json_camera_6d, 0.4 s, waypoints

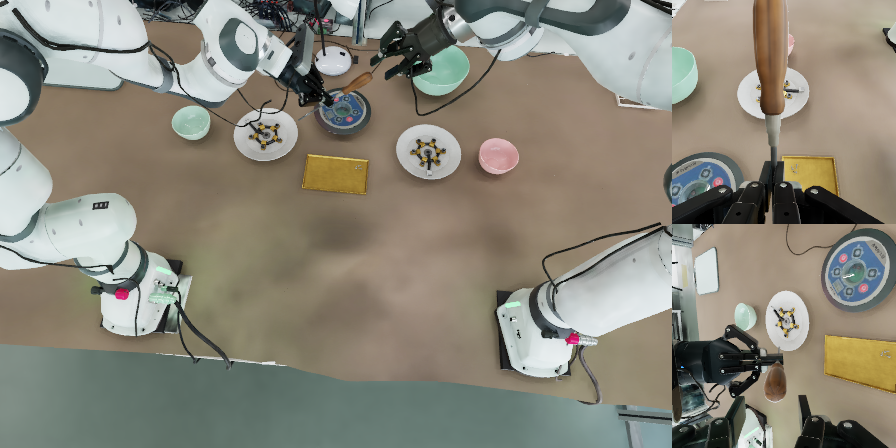R 105 -357 868, -72 24 66, 69 34 63, 49. L -21 -319 979, 69 33 64, -8 91 -40, 5. Camera 1044, 1 -40 -92
{"right": {"position": [0.105, -0.357, 0.868], "rotation": [0.074, -0.911, 0.406, 0.695, 0.339, 0.634], "gripper": 0.049}, "left": {"position": [-0.021, -0.319, 0.979], "rotation": [0.715, -0.226, -0.662, -0.078, 0.915, -0.396], "gripper": 0.005}}

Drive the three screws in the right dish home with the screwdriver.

{"right": {"position": [0.088, -0.351, 0.885], "rotation": [0.074, -0.911, 0.405, 0.696, 0.338, 0.634], "gripper": 0.048}, "left": {"position": [-0.020, -0.318, 0.979], "rotation": [0.715, -0.227, -0.662, -0.077, 0.915, -0.397], "gripper": 0.000}}
